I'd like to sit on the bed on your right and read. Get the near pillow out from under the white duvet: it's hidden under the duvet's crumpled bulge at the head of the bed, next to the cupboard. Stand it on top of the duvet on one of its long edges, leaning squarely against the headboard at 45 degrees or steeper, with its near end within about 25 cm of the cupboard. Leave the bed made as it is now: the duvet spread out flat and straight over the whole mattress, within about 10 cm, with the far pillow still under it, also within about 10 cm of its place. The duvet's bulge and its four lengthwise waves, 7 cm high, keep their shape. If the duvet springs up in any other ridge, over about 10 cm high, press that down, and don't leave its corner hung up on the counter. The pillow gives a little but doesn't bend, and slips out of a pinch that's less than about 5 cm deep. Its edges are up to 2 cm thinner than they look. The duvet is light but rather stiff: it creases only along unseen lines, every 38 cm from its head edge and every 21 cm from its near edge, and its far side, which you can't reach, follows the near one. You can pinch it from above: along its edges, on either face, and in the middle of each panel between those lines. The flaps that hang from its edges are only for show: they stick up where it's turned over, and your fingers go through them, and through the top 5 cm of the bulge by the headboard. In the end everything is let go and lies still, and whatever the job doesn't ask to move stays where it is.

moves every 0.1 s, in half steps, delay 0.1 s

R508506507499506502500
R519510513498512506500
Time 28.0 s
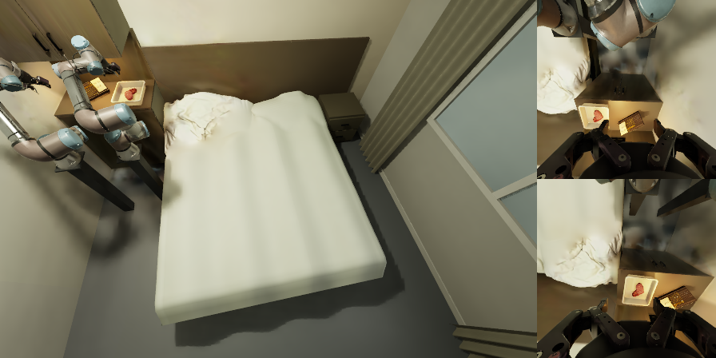C560 R238742590489589545403501474087 L149738541488588547403500476088

R545526533497528514500
R566542552496544522500
R600562577495564532500
R625576595492580540500
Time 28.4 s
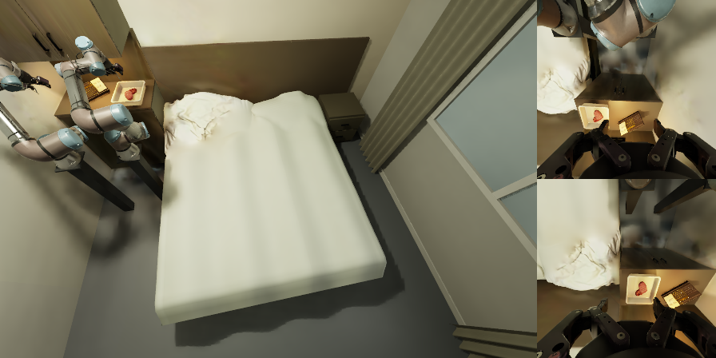C560 R243745593489589545401496484087 L149738541488588547403500476088

R646588608492592546500
R658596617491598548500
R665600620490602550500
R666602622490604552500
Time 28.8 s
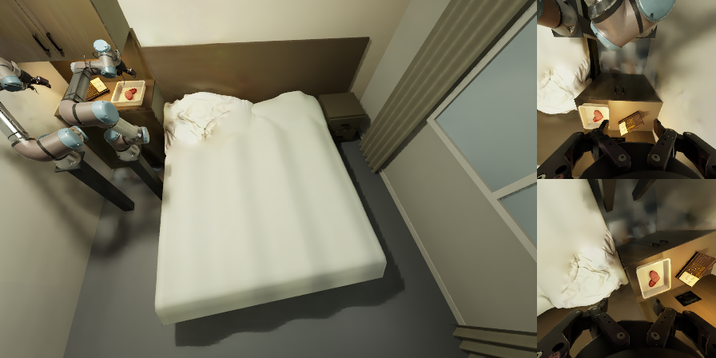C560 R261756607490588546406476525087 L149738541488588547403500476088

R663608625490606552500
R659610630490606552500
R651616636490606552500
R643624639490606552500
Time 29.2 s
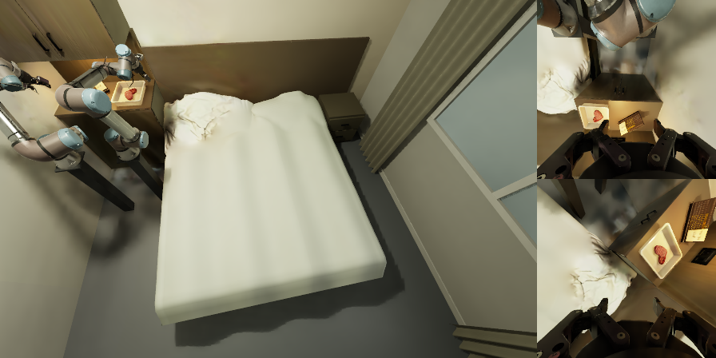C560 R280769623491588546433460563087 L149738541488588547403500476088

R632632646490602550488
R622640649491600548488
R610646653490574533488
R599652655491552518490
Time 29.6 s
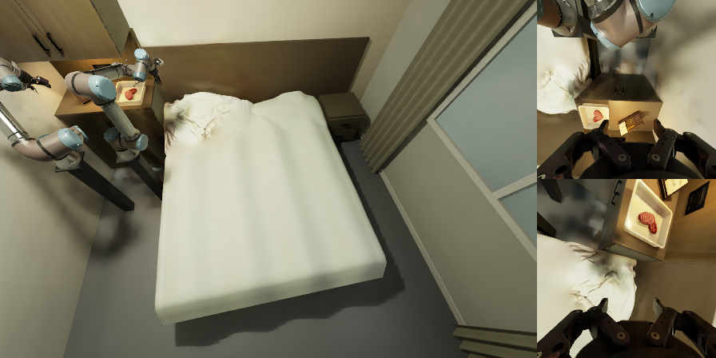C560 R295784640493588546474454585076 L149738541488588547403500476088

R587658657490530505500
R579662658491518497500
R568664659489510494500
R559668660490506492500
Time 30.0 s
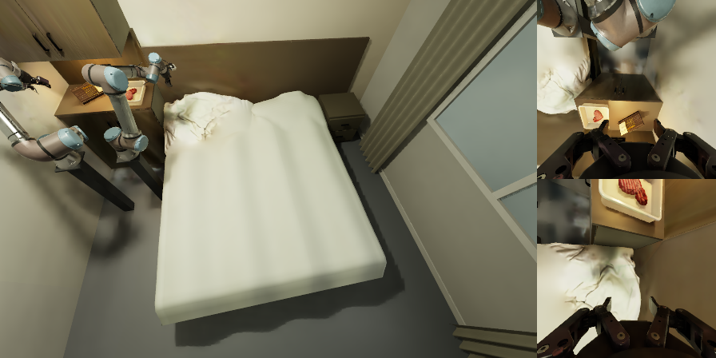C560 R304800657496590543485456589075 L149738541488588547403500476088

R548670660490504492500
R541672662491504490500
R535674662491504490500
R529674661491504490500
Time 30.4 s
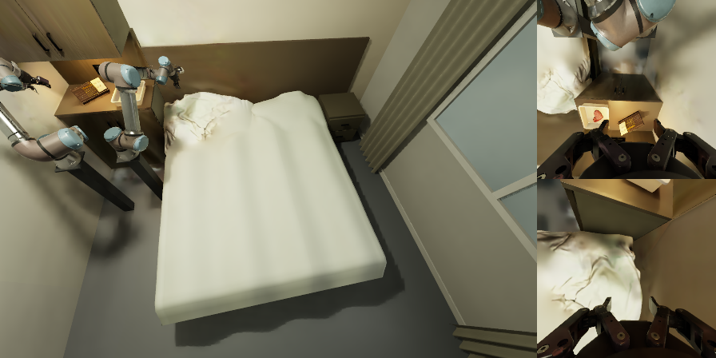C560 R311823679501592539486461591075 L149738541488588547403500476088

R526676663491504490500
R525676660490502492500
R525676660490502492500
R525676660490502492500
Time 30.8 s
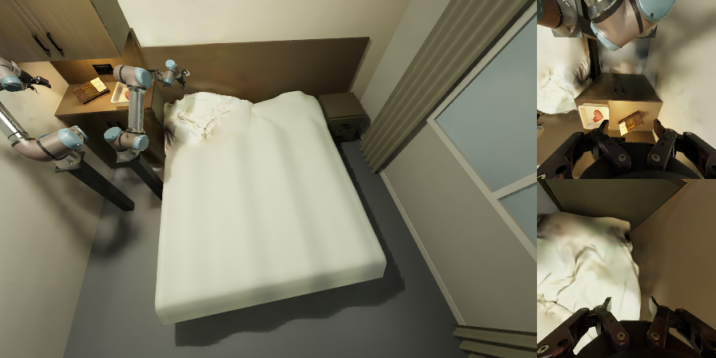C560 R315841696504593536486465592075 L149738541488588547403500476088

R521662646490502492500
R520648633490502492500
R514618601494502494500
R511590576495502496500
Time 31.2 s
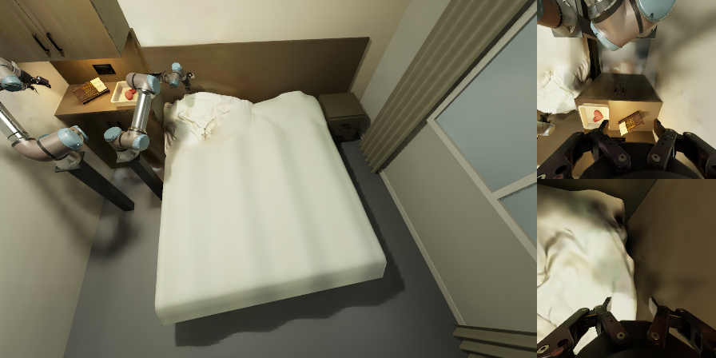C560 R318862716508594532486469594075 L149738541488588547403500476088

R506560547
R502538529
R501522515
R500512506
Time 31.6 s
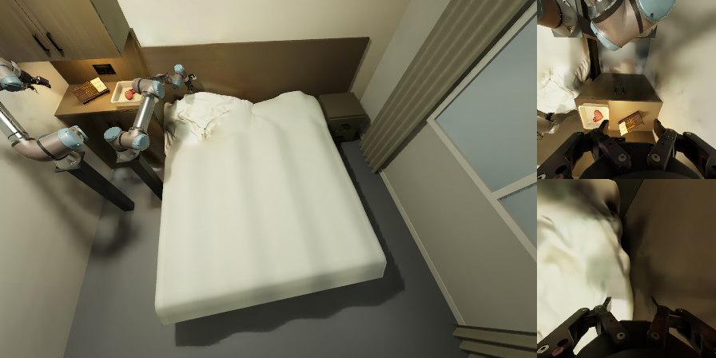C560 R319868722509595531486470594075 L149738541488588547403500476088

R499508504
R499506502
R498504499
hold
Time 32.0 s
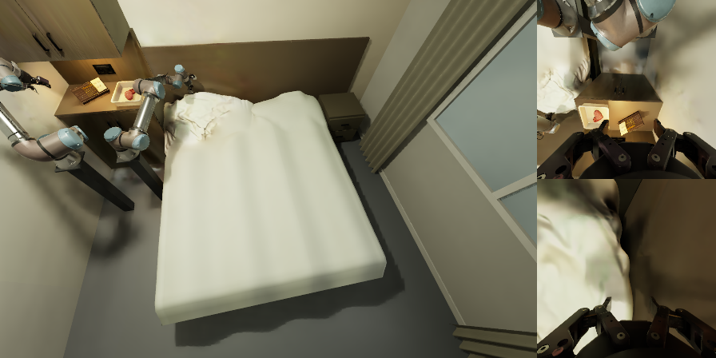C560 R319869722509595531486470594075 L149738541488588547403500476088

hold
hold
hold
R499510502
R500518506
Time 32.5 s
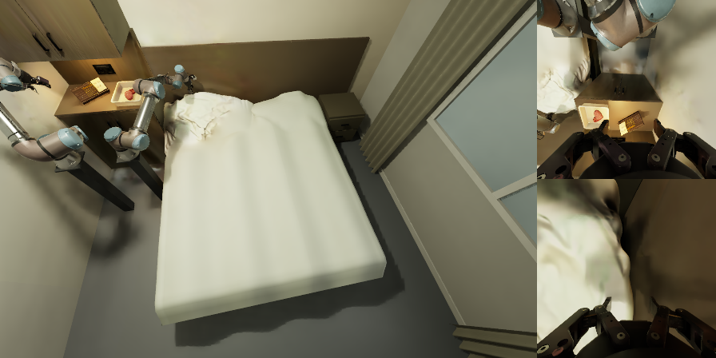C560 R318869722509595531486471595075 L149738541488588547403500476088

R497540514
R497562520
R496572522
R496578522498500499500
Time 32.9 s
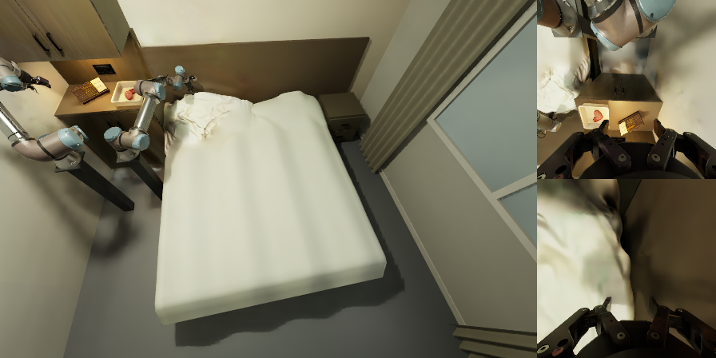C560 R318875723509595531486471595075 L149738541488588547403500476088

R498574518
R498568512
R499564508
R501560504
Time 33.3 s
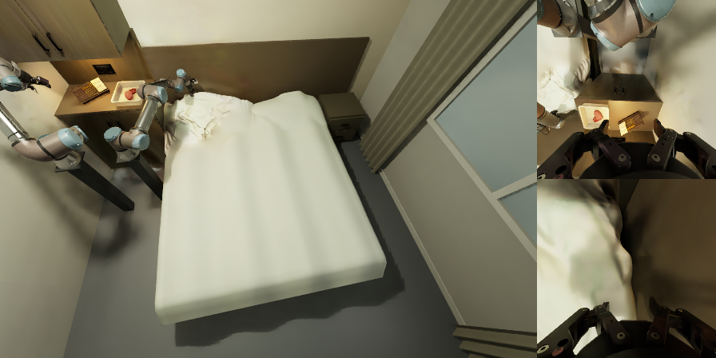C560 R318884725509595530486471595075 L149738541488588547403500476088

R499552502
R499546502
R499532502
R500524500
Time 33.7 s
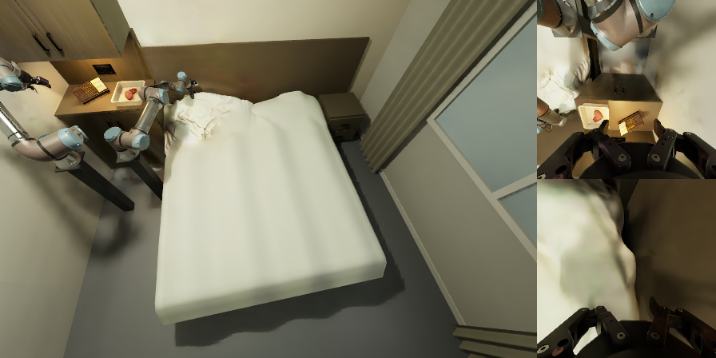C560 R318889726509595530486471595075 L149738541488588547403500476088

R502516501500500500460
R502510501500500500460
R502506501500500500460
hold
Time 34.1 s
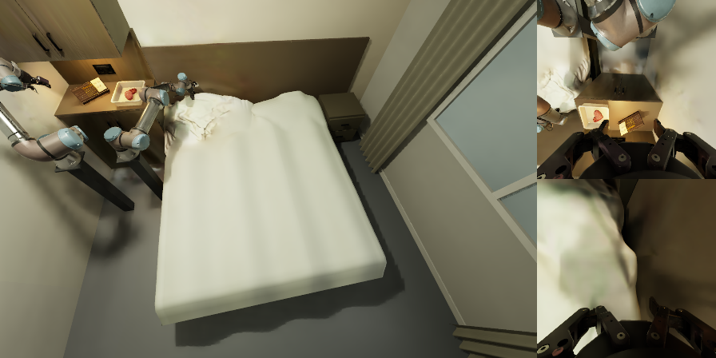C560 R318892726509595530486472595062 L149738541488588547403500476088

R502496501500500500460
R500494500500500500460
R500496500500500500464
R500496500500500500464
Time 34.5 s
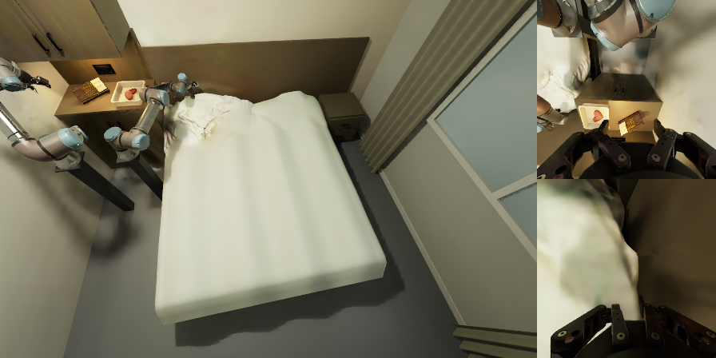C560 R318892725509595530486472595024 L149738541488588547403500476088

R497494501503500499475
R497494503503500499488
R497494503502500501490
R496492505502500501490
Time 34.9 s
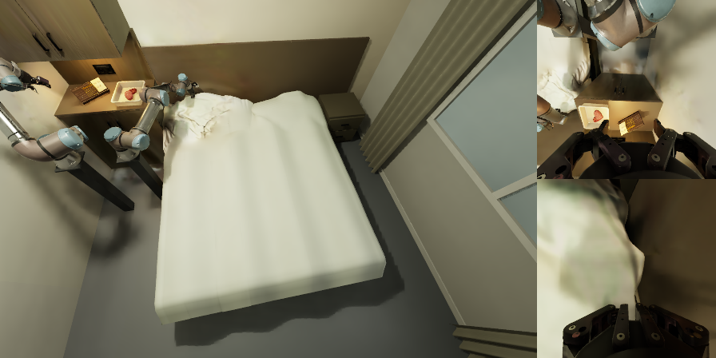C560 R318892725510595530486472595009 L149738541488588547403500476088

R496492505500500500490
R496492505
R497492503
R497492503
R497494503
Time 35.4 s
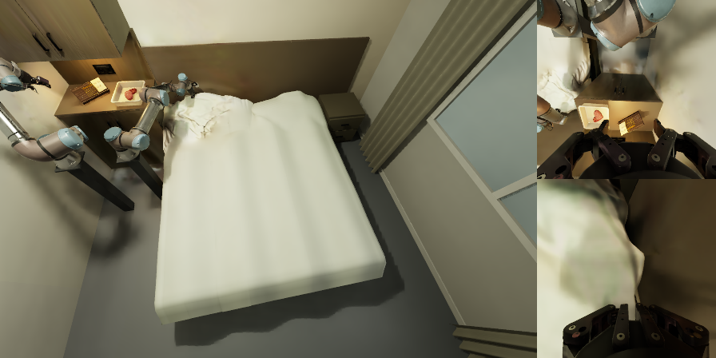C560 R318892725510595529486472595009 L149738541488588547403500476088

R497494503
R497494503
R497496503
R497496503
R497496503
R497496503
R497496503
R497496503
R497496503
R497496503
R497496503
R497496503
R497496503
R497484497502500501490 L511502506503508499500
R500472489 L522504510503514497500
R502436471506500500490 L552508525508534495500
R506406453510498502490 L578514537512552491500
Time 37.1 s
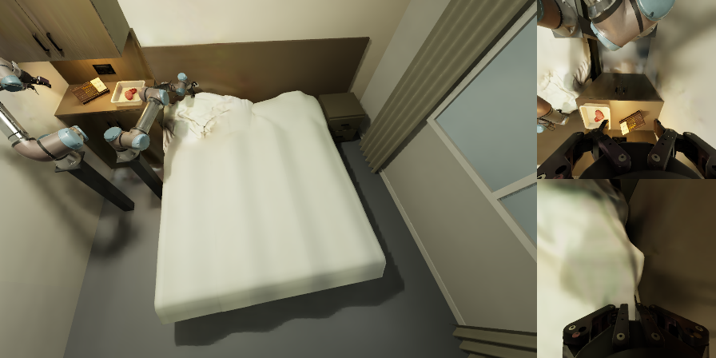C560 R318890724510595530486472595009 L151738542491587548402501480088

R511374429512498502490 L601518550515568488500
R515350412514498503490 L620520556517580487500
R520334392512500502490 L629522562520586486500
R524324377512500502490 L632522563520590486500
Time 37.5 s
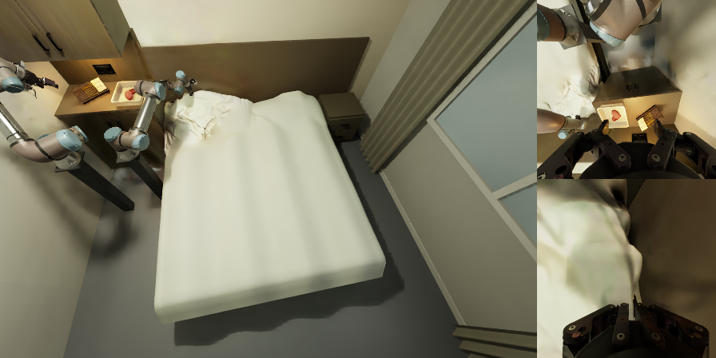C560 R319874717509593535486466593009 L163741548509584553401505509088

R525322362510500502490 L634522564522590487500
R529320351510500502490 L637522563522592487500
R530328336508500501490 L638522561523592485500
R533336329508500503490 L638522561521592484500
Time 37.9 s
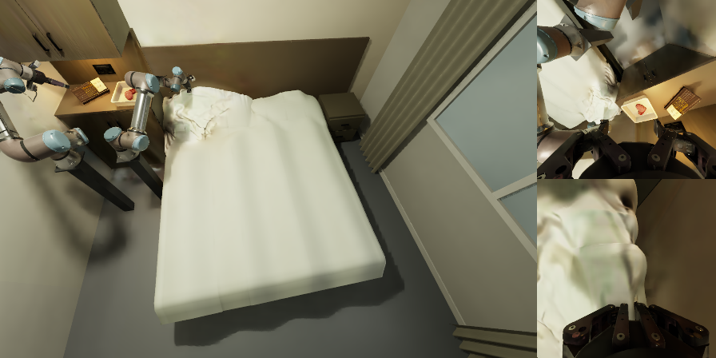C560 R322855703508592539486463592009 L177743555531579553409508542088

R533348316 L638522561521592484500
R536356309 L638524561521592484500
R536368300 L638524561521592484500
R538378295502500501490 L638524561523592485500
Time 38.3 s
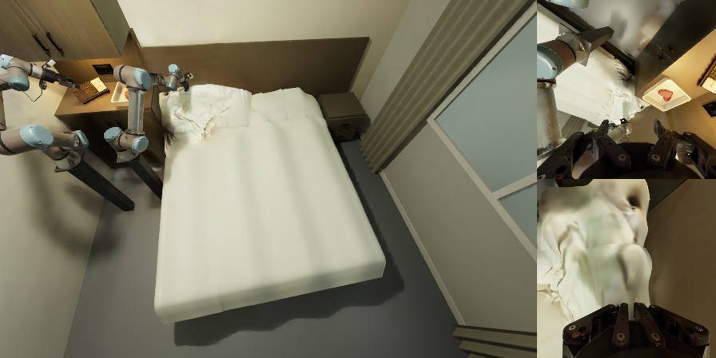C560 R326834679508591541486460591009 L196746563558571541436508577088

R538392297 L634522559522590487500
R539402299 L632520559522586487500
R537412305 L610518549517572487500
R536422307 L590514539514558490500
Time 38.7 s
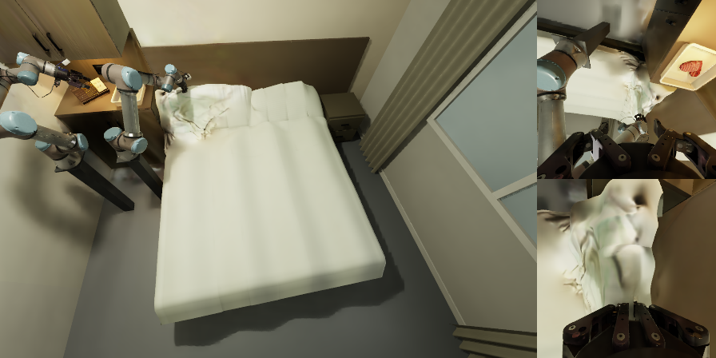C560 R330822658507590542486459590009 L209748569572565524465504593088

R536430309 L561510526509540493500
R536436309 L537506516506524496500
R535440311 L521504508503514497500
R535442311498500499490 L509502503501506498500
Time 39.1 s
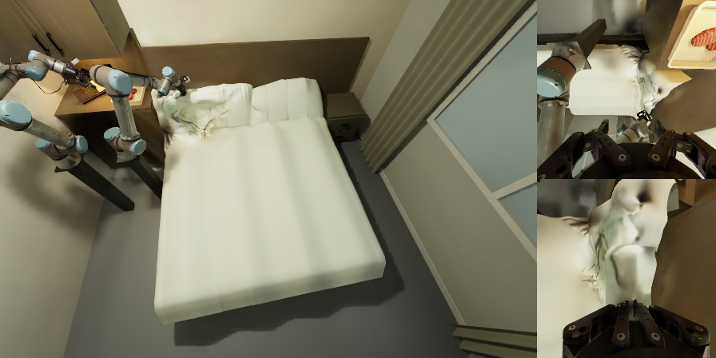C560 R336812632508590542486459590009 L218750573578562512484500599088

R532446318 L504500501
R531448326
R528452336
R528454342
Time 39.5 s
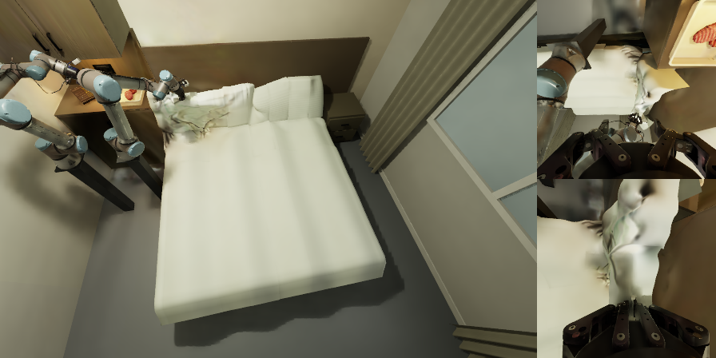C560 R340805611508591541486460591009 L219750573578561511485500599088

R526456346497500501490
R528458348
R528458348
R528460348
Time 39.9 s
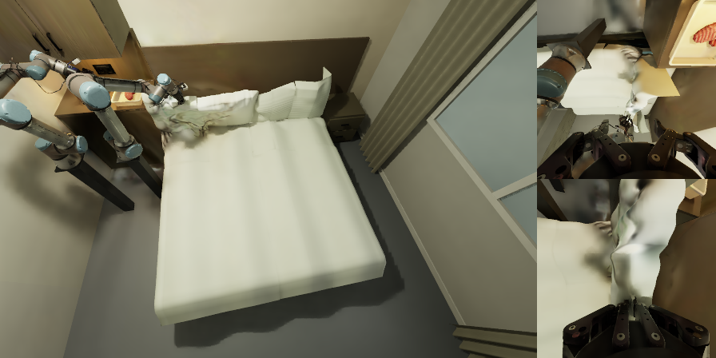C560 R343800592508591541486461591009 L219750573578561511485500599088

R528460348
R528460348498500499490
R528460348
R528462348
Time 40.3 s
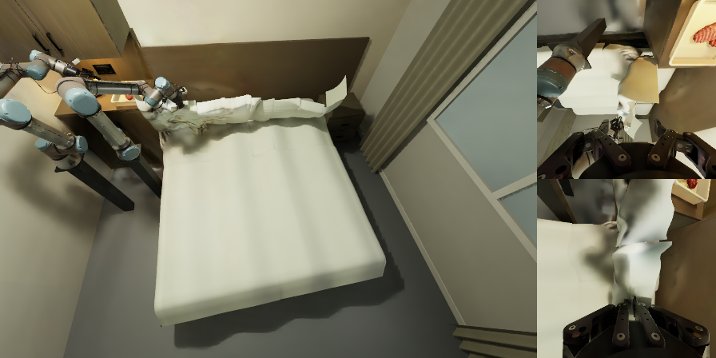C560 R347795574508591540486461591009 L219750573578561511485500599088

R529462345
R528462340
R530462336
R530462334502500501490
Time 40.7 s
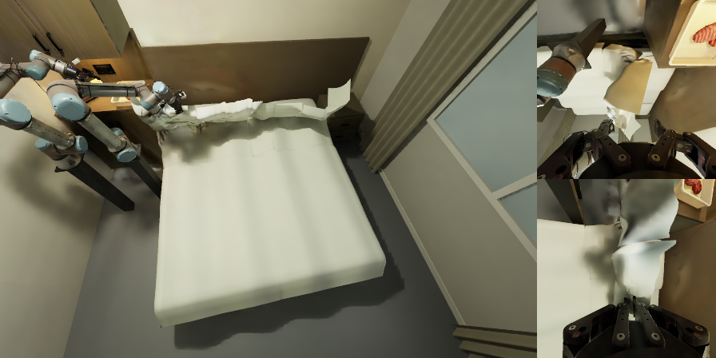C560 R350791558508591540486462591009 L219749573578561512485500599088

R532460335
R533462333504500499490
R533464333
R534466331
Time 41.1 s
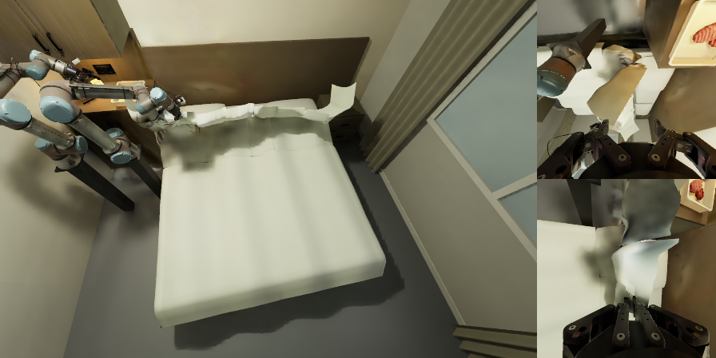C560 R354787538508591540486461591009 L219749573578561512485500599088

R534468331504502501490
R534470329
R536476324506502502490
R539480316508500503490
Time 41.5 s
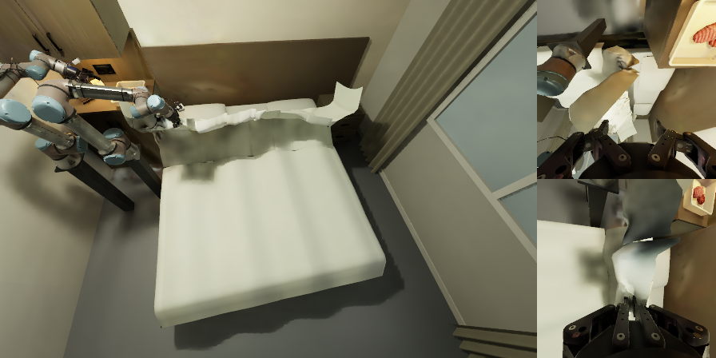C560 R358783518508591542486460590009 L219750573578561512485500599088

R541486304510500502490
R543490294512500502490
R545496289515500501490
R544500284515500501490
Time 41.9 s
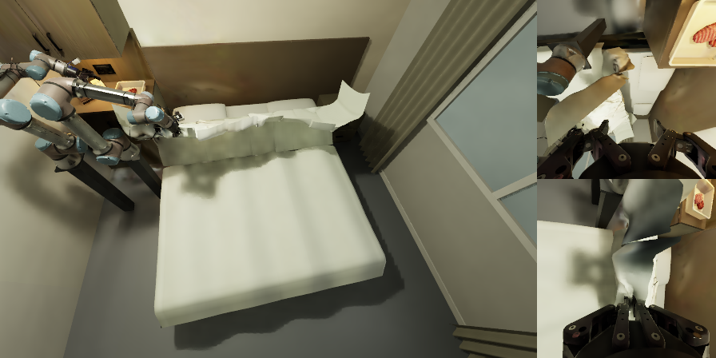C560 R363781495507589545486456589009 L219750573578561512485500599088

R545510282515500501490
R544518280515500501490
R545530278514502503490
R543540277516502504490
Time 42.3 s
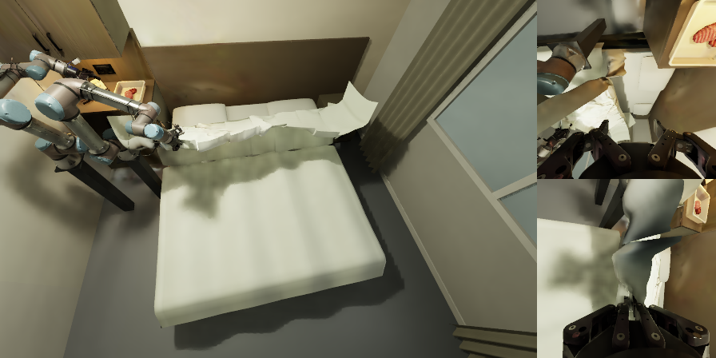C560 R369782467506586551486450586009 L219750573578561512485500599088

R542552275516502504490
R540564274516500502490
R539576276516500502490
R536584277516500502490
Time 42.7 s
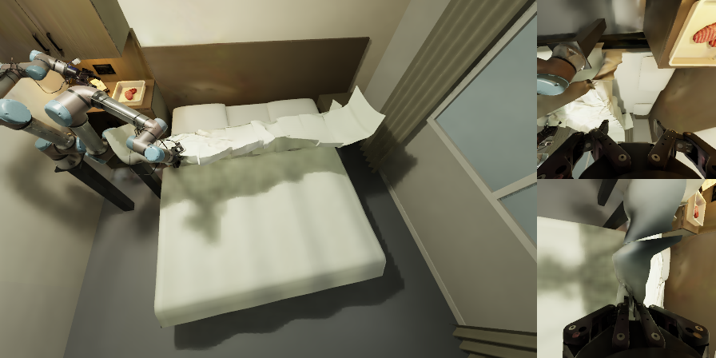C560 R375788440505583556487445583009 L219750573578561511485500599088

R535584293516500502490
R531582309514500503490
R523568349512500502490
R517554383508500501490
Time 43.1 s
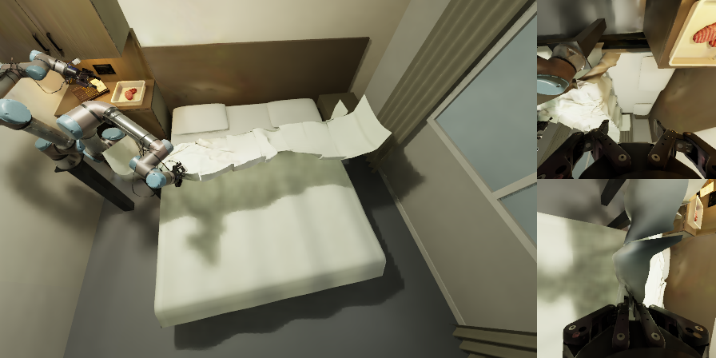C560 R379798416505579561488440579009 L219750573578561511485500599088

R511536423506500500540
R506522453504500501540
R503514475502500501540
R500508487502500501540
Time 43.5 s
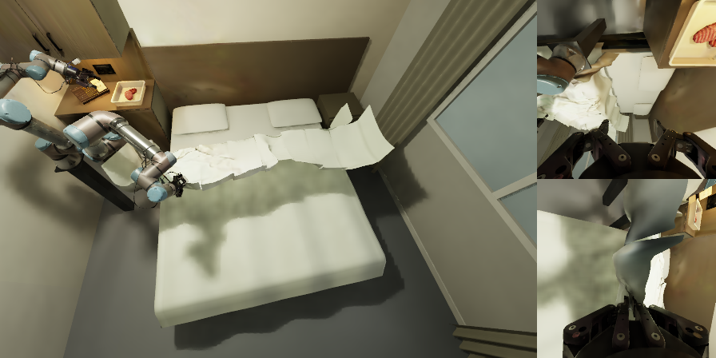C560 R381801407504578563488438578019 L219750573578561511485500599088

R498506493500500500540
R499504496500500500540
R499504497500500500529
R501502498500500500527
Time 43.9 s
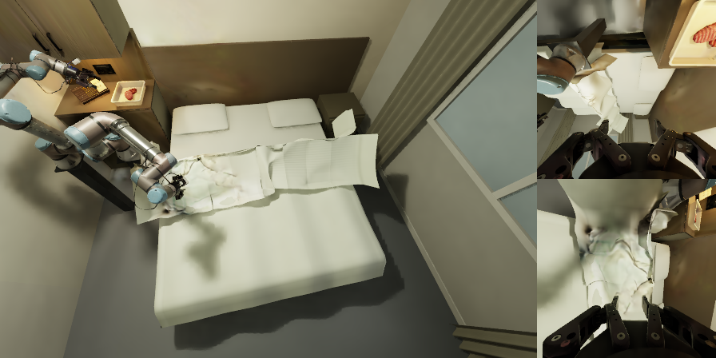C560 R380802406504578563488438577057 L219750573578561511485500599088

R500502500500500500518
R500500500500500500505
hold
hold
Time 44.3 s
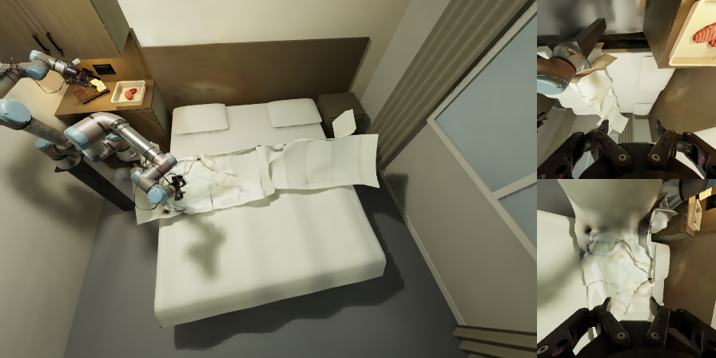C560 R380802406504578563488438577076 L219750573578561511485500599088

hold
hold
hold
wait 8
R497500514497500501511
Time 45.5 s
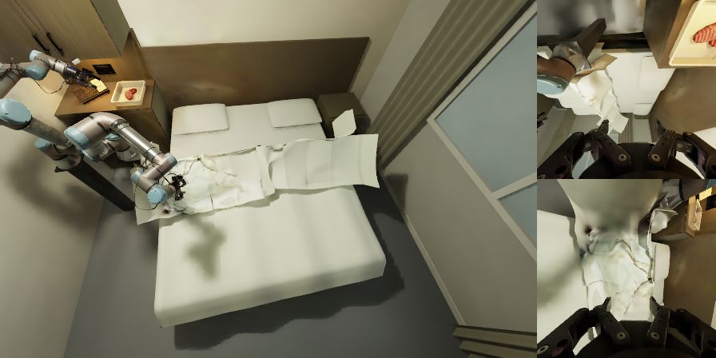C560 R380802406504578563488438577076 L219750573578561511485500599088

R495498526497500501511
R490498562493500502511
R484496596489498502511
R478496641482498504500
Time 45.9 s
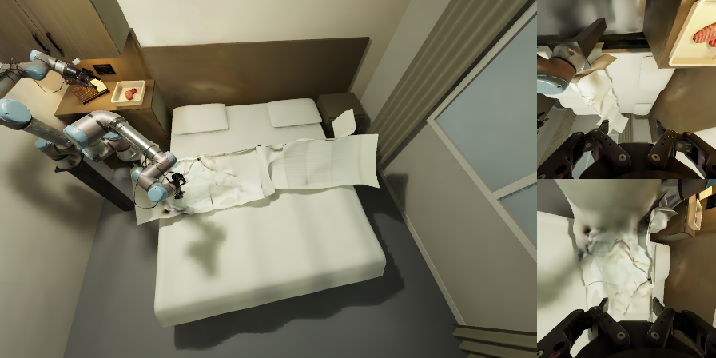C560 R380802409504578562488439578086 L219750573578561511485500599088

R472496677477496504500
R467496703473496505500
R463496719473496505500
R460496726471496504500
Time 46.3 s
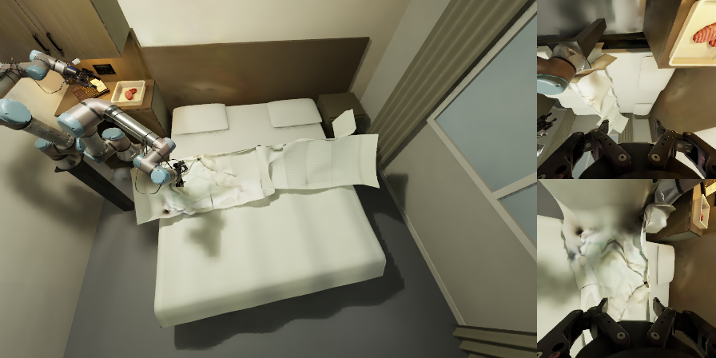C560 R377801429502584555488446583087 L219750573578561511485500599088

R459498730471496504500
R459504730471496504500
R459508730471496504500
R459518730471496504500
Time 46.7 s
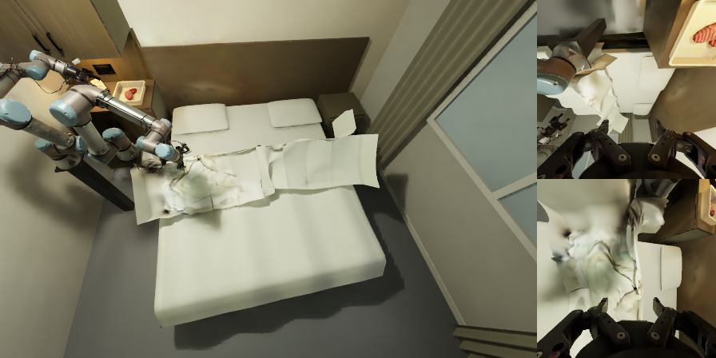C560 R372801460498590543488457590087 L219750573578561511485500599088

R459526730471496504500
R459538730482496502500
R460546728493498502500
R458558725504500499500
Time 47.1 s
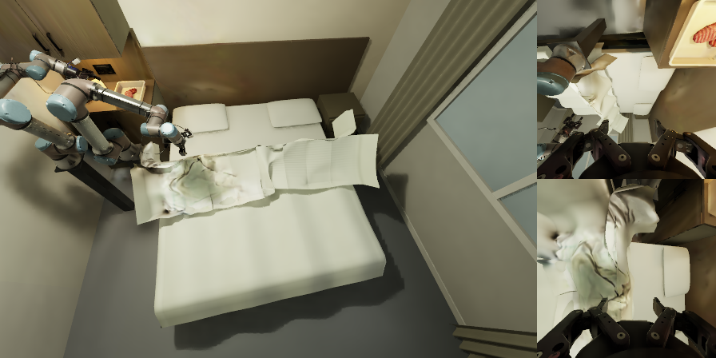C560 R368804484496594534487466593087 L219750573578561511485500599088

R458568725513502498500
R457580723518502498500
R458588721520502499500
R459594717520502499500
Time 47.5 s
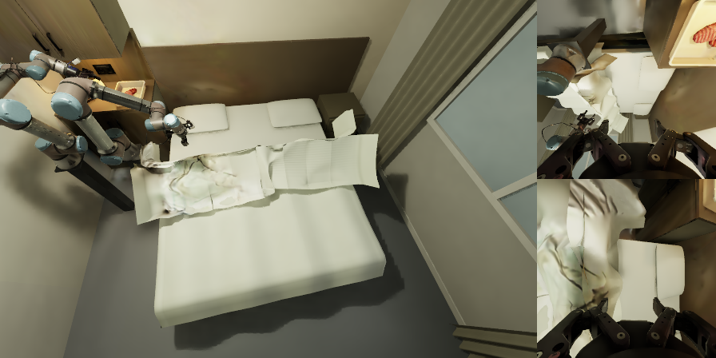C560 R364812512497593537487463592087 L219750573578561511485500599088

R458600715520502499500
R457602712520502499500
R457604712522502499500
R454610709522502499500
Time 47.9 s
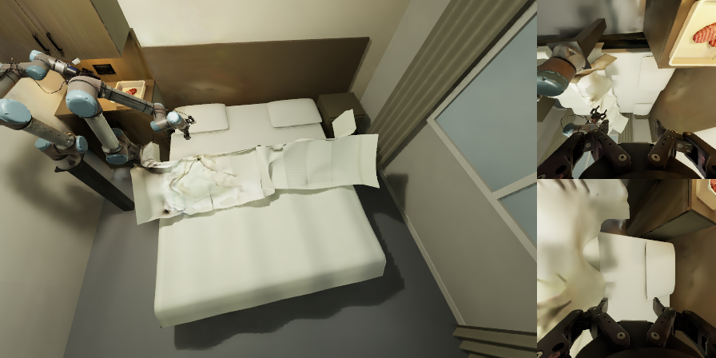C560 R359825541499589546487454588087 L219750573578561511485500599088

R451616706522502499500
R443626696523502500500
R438632688524502498500
R433638673525502501500
